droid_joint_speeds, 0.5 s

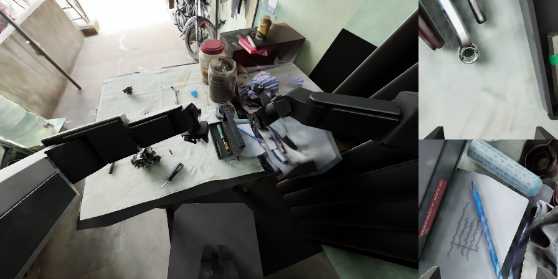R joints -59 47 85 -105 -70 -24 52, 558 -173 152, 35 24 -91, 57 -82 0, 56. L joints 47 -24 -74 91 83 52 -68, 504 61 72, -13 -26 -96, -10 -96 27, 53. Torso joints 11. Base. Camera 220 25 580, 50 0 -87, -1 -100 -1

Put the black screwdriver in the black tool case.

[0.00, 0.00, 0.00, 0.00, 0.00, 0.00, 0.00, 0.42, 0.01, -0.32, -0.28, 0.49, -0.24, -0.05, 0.01, 0.46, 0.000, 0.000, 0.000, 0.000]
